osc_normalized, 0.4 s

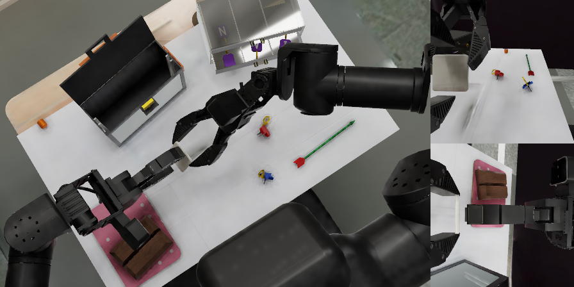R 328 -21 143, -7 78 -62, 100 8 0, 56. L 326 10 145, 7 -86 -50, -5 50 -87, 72. Camera 145 22 1338, 14 -9 -99, -54 -84 0

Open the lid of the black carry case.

[0.000, 0.000, 0.000, 0.000, 0.000, 0.000, 0.72, 0.001, 0.138, 0.079, 0.004, -0.003, 0.002, -0.33]
